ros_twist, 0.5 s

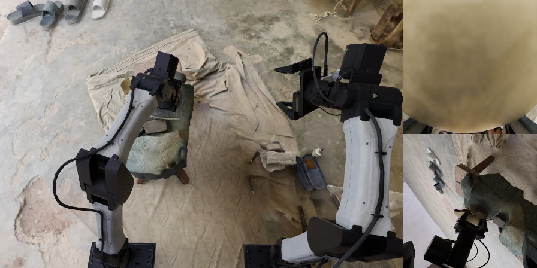R 419 -211 533, 59 55 -60, -62 -17 -77, 89. L 515 99 341, 48 -8 -87, 85 -23 48, 58. Camera 56 -10 1031, 41 1 -91, 1 -100 0

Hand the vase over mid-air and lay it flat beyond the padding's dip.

right_twist: {linear: {x: -0.001, y: -0.002, z: 0.000}, angular: {x: -0.01, y: 0.00, z: 0.00}}
right_gripper: {position: 0.090}
left_twist: {linear: {x: -0.019, y: -0.010, z: -0.064}, angular: {x: 0.00, y: 0.21, z: 0.01}}
left_gripper: {position: 0.030}
